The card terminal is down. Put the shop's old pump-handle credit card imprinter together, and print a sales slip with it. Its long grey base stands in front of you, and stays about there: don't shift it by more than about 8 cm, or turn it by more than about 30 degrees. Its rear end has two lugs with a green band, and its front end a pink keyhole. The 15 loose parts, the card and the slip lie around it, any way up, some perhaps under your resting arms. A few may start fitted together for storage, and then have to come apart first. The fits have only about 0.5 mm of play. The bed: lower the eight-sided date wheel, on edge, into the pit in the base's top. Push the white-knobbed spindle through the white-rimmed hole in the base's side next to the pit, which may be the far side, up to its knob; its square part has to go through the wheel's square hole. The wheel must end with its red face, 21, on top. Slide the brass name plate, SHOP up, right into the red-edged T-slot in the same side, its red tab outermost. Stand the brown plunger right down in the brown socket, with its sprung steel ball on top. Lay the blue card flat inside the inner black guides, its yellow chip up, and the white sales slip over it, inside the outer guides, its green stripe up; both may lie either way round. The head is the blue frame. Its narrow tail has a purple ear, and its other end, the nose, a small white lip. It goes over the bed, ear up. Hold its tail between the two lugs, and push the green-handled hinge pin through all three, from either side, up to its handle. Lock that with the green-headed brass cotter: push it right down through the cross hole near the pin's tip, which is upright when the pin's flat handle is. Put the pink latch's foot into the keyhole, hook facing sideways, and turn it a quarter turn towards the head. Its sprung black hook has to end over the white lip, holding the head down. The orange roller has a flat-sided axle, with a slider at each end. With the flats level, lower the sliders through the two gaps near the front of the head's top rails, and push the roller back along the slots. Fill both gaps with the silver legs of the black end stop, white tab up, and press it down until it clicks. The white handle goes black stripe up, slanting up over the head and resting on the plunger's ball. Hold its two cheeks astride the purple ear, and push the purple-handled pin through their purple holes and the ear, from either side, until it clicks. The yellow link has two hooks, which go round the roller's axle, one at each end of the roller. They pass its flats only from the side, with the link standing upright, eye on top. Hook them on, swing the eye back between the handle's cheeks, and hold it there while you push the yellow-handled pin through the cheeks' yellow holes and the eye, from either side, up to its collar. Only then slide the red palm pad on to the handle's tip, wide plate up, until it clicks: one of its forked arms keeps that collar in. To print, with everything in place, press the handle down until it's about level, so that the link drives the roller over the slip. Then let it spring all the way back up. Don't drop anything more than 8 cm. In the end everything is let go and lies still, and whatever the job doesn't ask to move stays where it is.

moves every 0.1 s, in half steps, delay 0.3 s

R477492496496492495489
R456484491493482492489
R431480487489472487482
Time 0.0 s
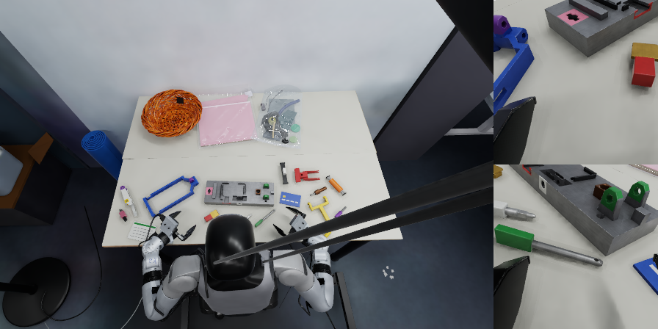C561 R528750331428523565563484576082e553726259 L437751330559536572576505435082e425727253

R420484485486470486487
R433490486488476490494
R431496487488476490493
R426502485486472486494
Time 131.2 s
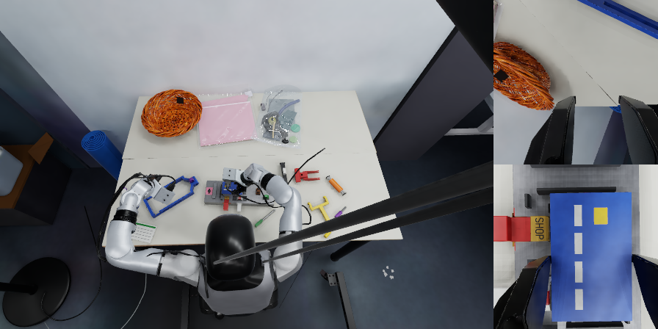C561 R480749362449586504505498600053e527690327 L409723357490582556441541430028e410681286

R506518500
R508518497
R506514498
R504510499
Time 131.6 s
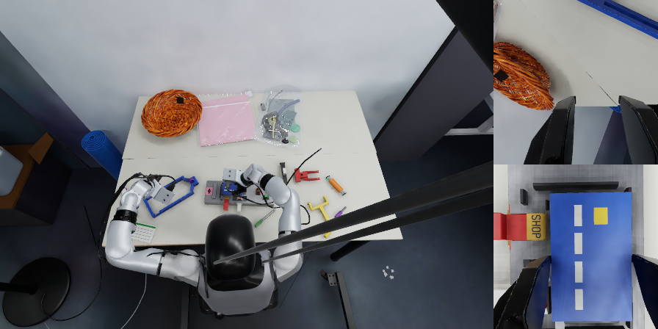C561 R480752361449586503505500600053e526692327 L409723357490582556441541430028e410681286

R504508499
R504508499
R506508498
R506508498
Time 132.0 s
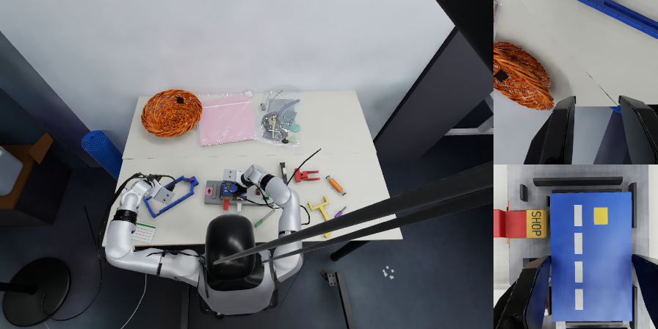C561 R480752361449586503505500600053e526693327 L409723357490582556441541430028e410681286

R504504499
hold
hold
hold
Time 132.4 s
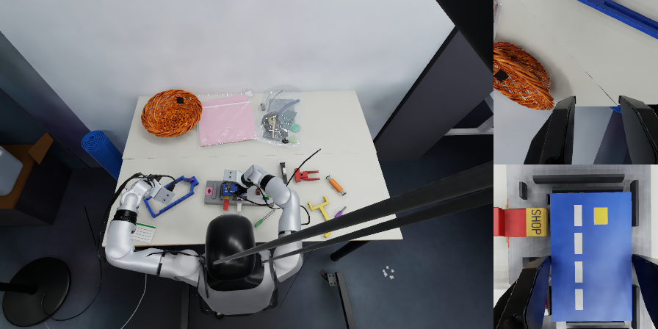C561 R481753361450586503505500600053e526693327 L409723357490582556441541430028e410681286

R500500500
R500498500
R500498500498500501514
R500498500500500500509
R499498503501500502505
R496498500
R496496500
R496496501
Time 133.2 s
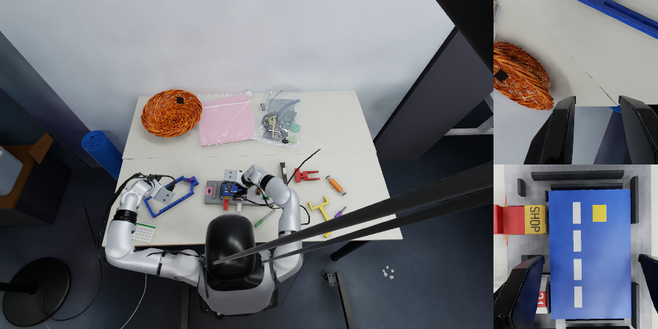C561 R481753361450587502505500600062e526693327 L409723357490582556441541430028e410681286

R498496501
R498496501
hold
hold
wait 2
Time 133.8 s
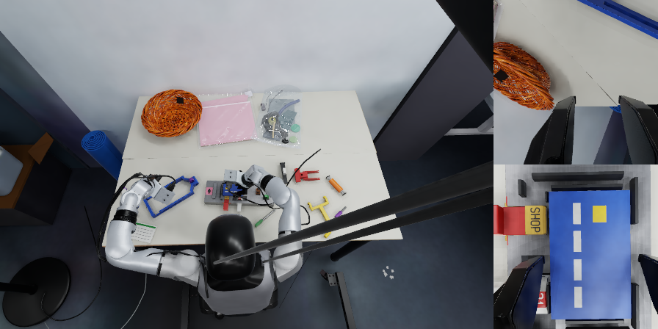C561 R481753361450586502505500600062e527692326 L409723357490582556441541430028e410681287

R508476499 L494514489491496499518
R517454500 L487530481484494497518
R530444495501498497500 L481552466474490493519
R535446491500498496500 L477564455467488491511
R524470489 L483544466476490494506
R539486490506496493500 L483538466480490492520
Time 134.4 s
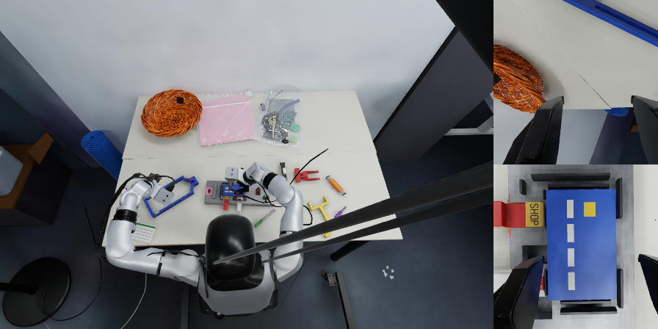C561 R484746363450586505505497600062e530688326 L407727355490586550444536426049e410681287

R560490490511494490500 L483540459478490491519
R570484493515492488500 L479546454476488492510
R567488490517490487500 L478544451478486491510
R572488493519490487500 L478542446477486489509
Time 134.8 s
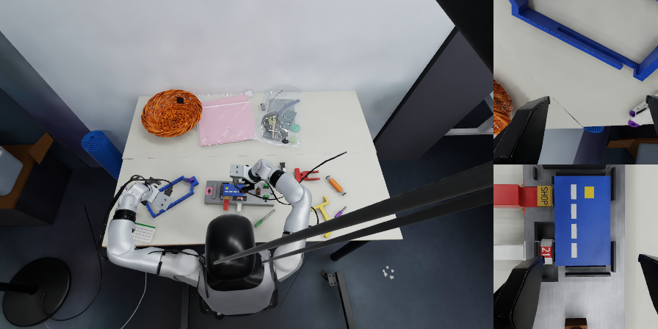C561 R494739362453588508504493600062e538681323 L404735348491593535451526417072e410682288

R574488492519490487500 L477540444477486489505
R574488492518490485500 L473538439477484489500
R574488492518490485500 L472536436478482491500
R574488492518492485500e547500461 L471534434478482491500
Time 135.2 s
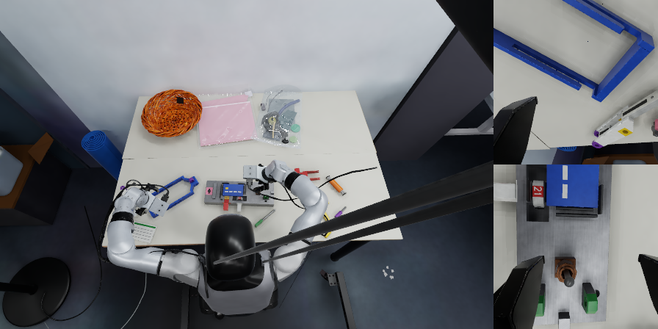C561 R506736361458589516500482598062e546677318 L401741340493597523458518411080e410683287

R574488492516490486500e547504459 L474528435480482492500
R573484494519490487500 L474524435482484492500
R570480498519488487500 L475522437483484494500
R571482495519488487500 L478518446485486495500
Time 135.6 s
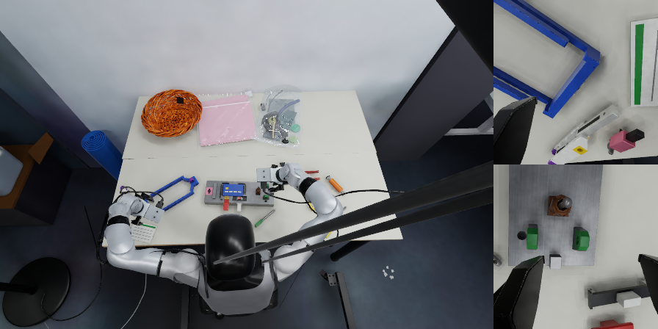C561 R520733360465590525495472596062e555675311 L396747330497599511467509406081e409684286

R574486494518490485500 L481514454488488496500
R574486494518490485500 L484512457488488496500
R573486494516490486500 L488508468491492499500
R575486496516490486500 L492504479496494500500
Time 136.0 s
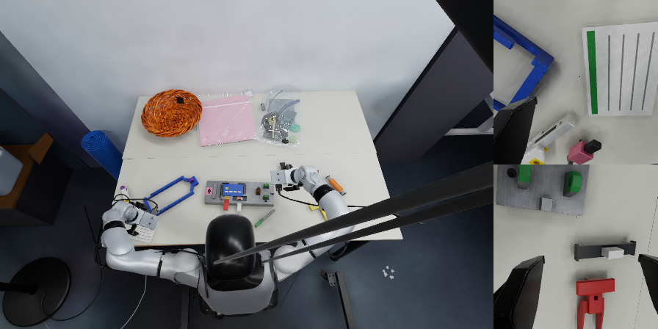C561 R534728360470588535489460591062e561675303 L393749322499600503474503403081e409685285

R578484497518492485500 L494504485
R548492497511494490500 L496504489
R542496497507494491500 L496504489
R542496499508494493500 L496504489
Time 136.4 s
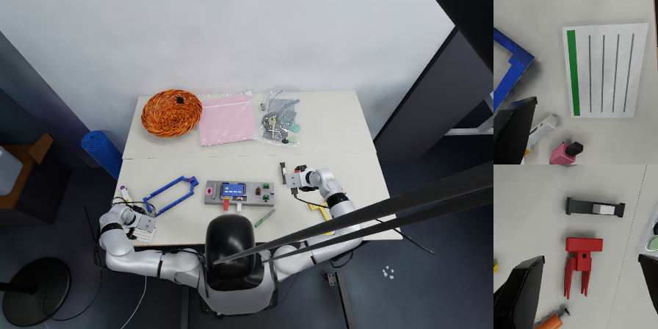C561 R548724359475586545481450585062e565676296 L392750320500600501477501403081e409685284

R547494500510496492500 L497504491
R542496497508498493500 L498502494
R529500498504498494500
R525502497503498497500
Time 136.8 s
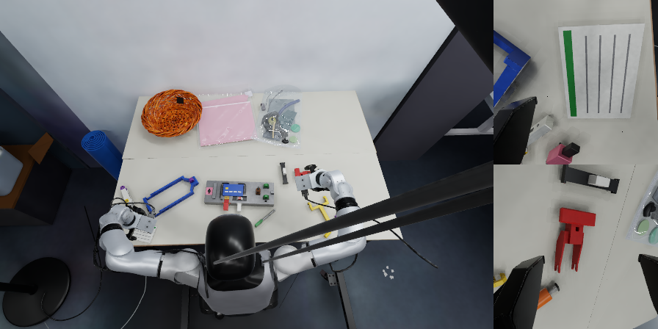C561 R555722359477584550476446580062e566677293 L392750319500600500478500403081e409685284

R523502498503498497500
R521502499
R521502499501500497500
R518502498501500497500
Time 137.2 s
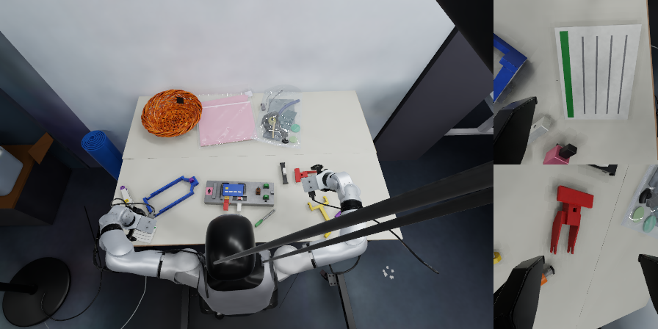C561 R560721359479582553473443578062e567677291 L391750318500600500478500402081e409685284

R518504498501500497500
R514506497
R510506498
R506506498
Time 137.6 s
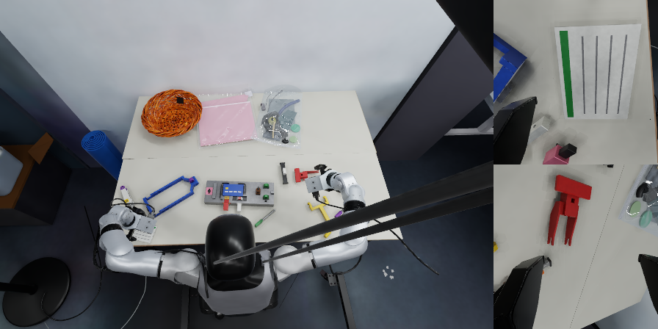C561 R563720359479581555471442576062e567677291 L391750318500600500478500402081e409685284

R504508499
R501508497
R501508497
R500506500
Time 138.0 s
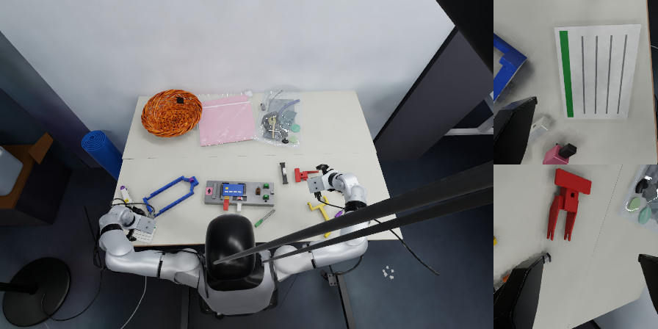C561 R564720359480581555471441576062e567677291 L391750318500600500478500402081e409685284

hold
hold
hold
hold
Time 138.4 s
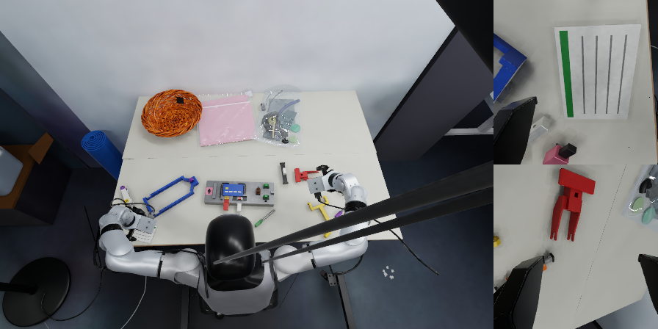C561 R564721358480582554471443577062e567677291 L391750318500600500478500402081e409685284

L499520498
L499534496
L497536497499502503500
L497530499
L497528499
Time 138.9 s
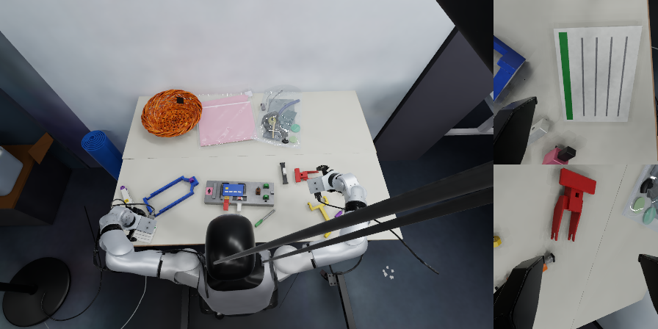C561 R564721359480582554471443577062e567677291 L392754318501600500479500402081e409686285

L497524499
L497516499
L498514501
L497516499
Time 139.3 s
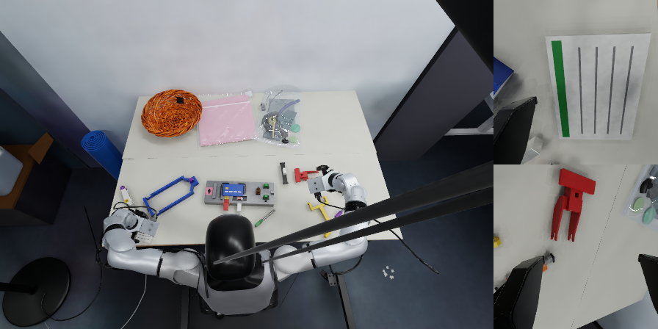C561 R564721359480582554471443577062e567677291 L391758318500600500478500402081e409687286

L497518499
L497518499
L499514498
L497508499
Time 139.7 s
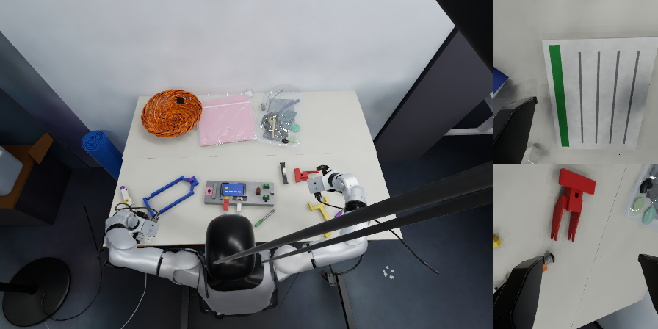C561 R564721359480582554471443577062e567677291 L391761318500600500479500402081e409689287

hold
hold
hold
hold
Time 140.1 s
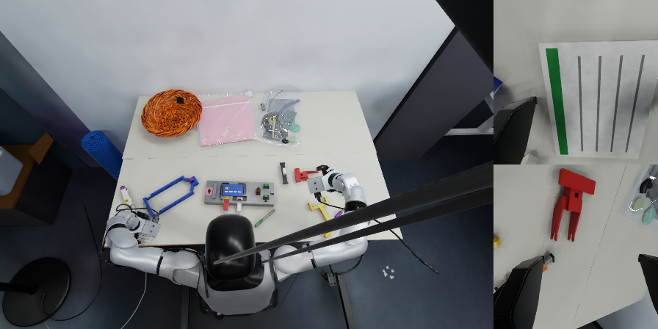C561 R564721359480582554471442577062e567677291 L391762318500600500479500402081e409690288

L501504497
L501504497
L500506500
L500508500
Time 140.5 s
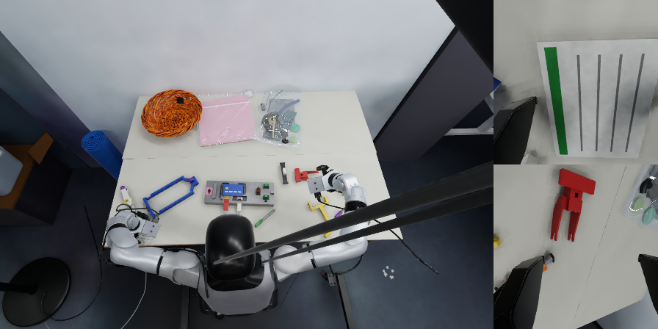C561 R564721359480582554471442577062e567677291 L391762318500600500478500402081e409690288

L500500500
L500500500
L500498500
hold
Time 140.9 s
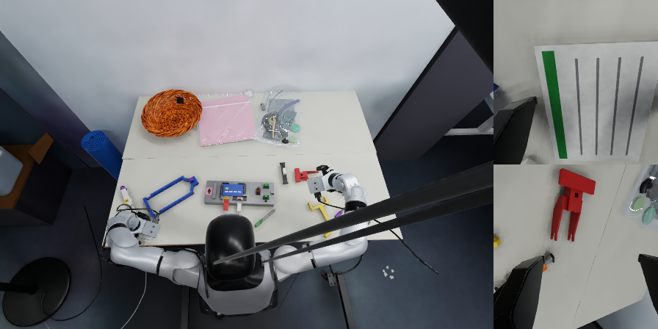C561 R564721359480582554471442577062e567677291 L391763318500600499477500403081e409690288

L500500500500500500475
L500500500500500500475
L500498500500500500486
L500498500500500500487
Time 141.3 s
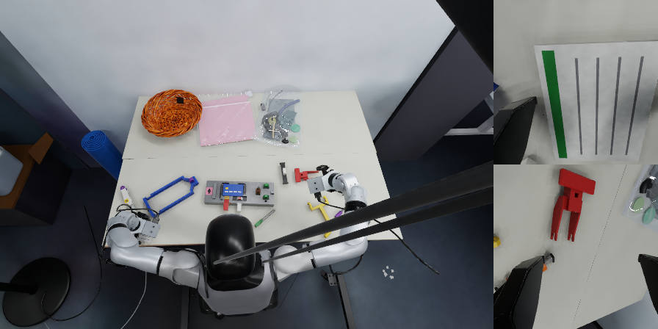C561 R564721359480582554471442577062e567677291 L391763318500600500478500403070e409690288

L500500500500500500487
L500500500500500500487
hold
L500500500
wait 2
L503474503
L508450504
L533444515
L559454527501498497490
L569464532
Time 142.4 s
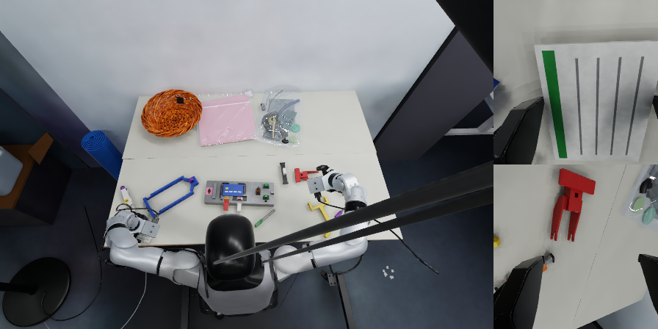C561 R564721359480582554471442577062e567677291 L391759317499600499478499403069e409688287

L572468533501496497490
L575470536
L578468539503496497490
L557476528
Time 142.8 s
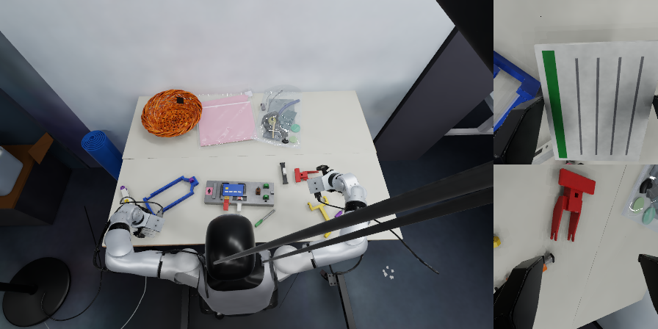C561 R564721359480582554471442577062e567677291 L400751321499600498479498402069e409684283

L560478529503496497490
L568478535
L581474540
L562480528501498497490
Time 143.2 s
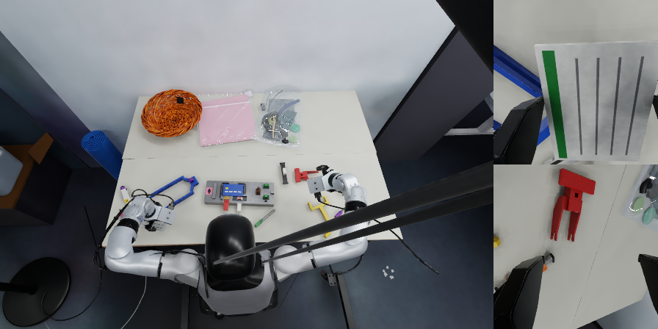C561 R564721359480582554471442577062e567677291 L410747325499600498482498402069e409683285

L560480529
L568480535503496497490
L581476540
L560482529
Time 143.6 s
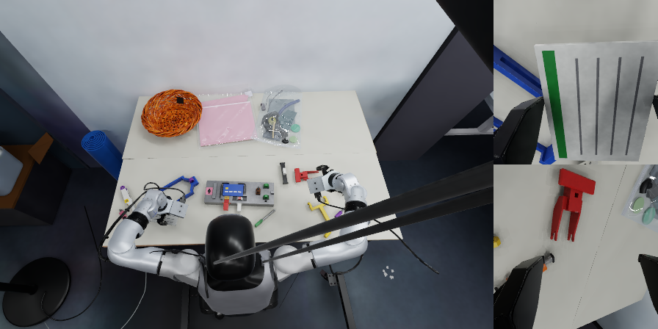C561 R564721359480582554471442577062e567677291 L420745330499600497484497401069e411683290

L560484529504496499490e515512539
L567484533e522516547
L582480542506498498490
L556480535508496499490
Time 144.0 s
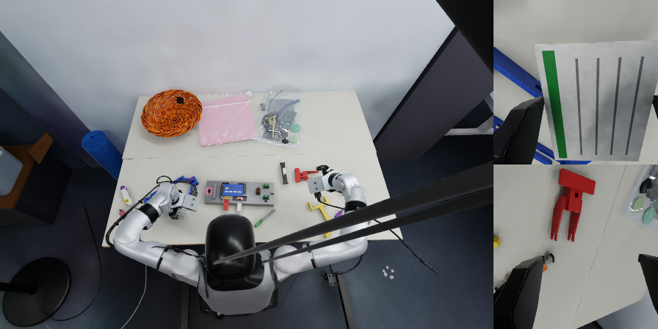C561 R564721359480582554471442577062e567677291 L433743335500600497486497401069e414684298

L556484535506494500490
L565486538506494498490
L582486542505498496490
L554486531505494496490
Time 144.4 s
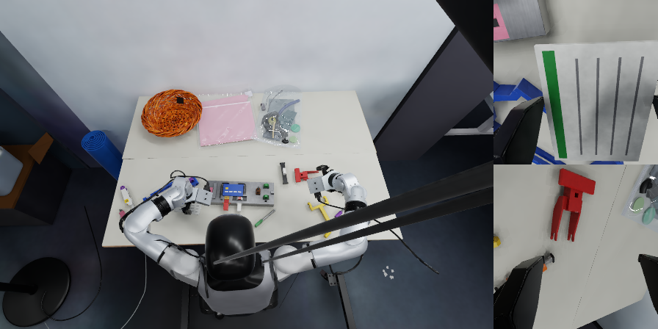C561 R564721359480582554471442577062e567677291 L442742339499600497488497401069e419686306

L557488532505496496490
L566490535506496498490
L584492542506496498490
L557490532505494496490
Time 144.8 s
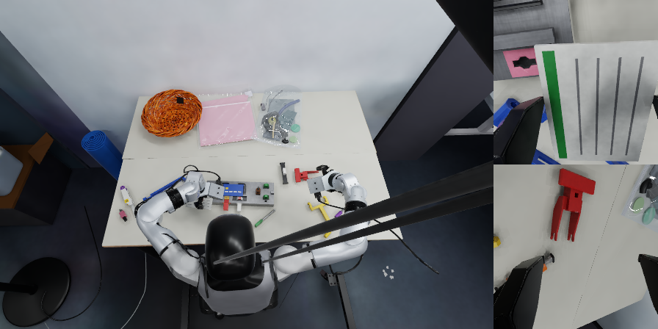C561 R564721359480582554471442577062e567677291 L453742344499600497490497401069e427687314

L555494533505494496490
L564496536505496496490
L580498539505498496490
L554494536508496497490
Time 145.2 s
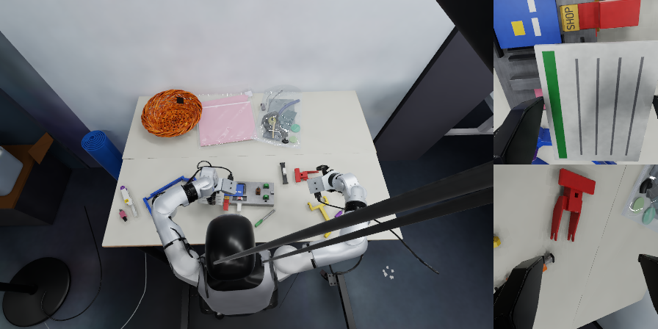C561 R564721359480582554471442577062e567677291 L464743349499600497493497400069e437689320

L544496533508496497490
L543498529506498498490
L544498526
L535496525506498498490
